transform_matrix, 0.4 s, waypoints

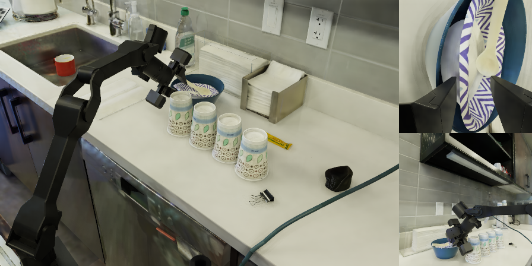R 577 212 84, 72 3 -70, 70 3 72, 28. Camera -76 -648 659, 53 63 -57, 76 -64 0
matrix: -0.046 0.697 0.716 0.577 0.999 0.032 0.033 0.212 0.000 0.717 -0.697 0.084; gripper: 0.028

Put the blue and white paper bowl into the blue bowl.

matrix: -0.046 0.687 0.726 0.551 0.999 0.032 0.033 0.211 0.000 0.726 -0.687 0.098
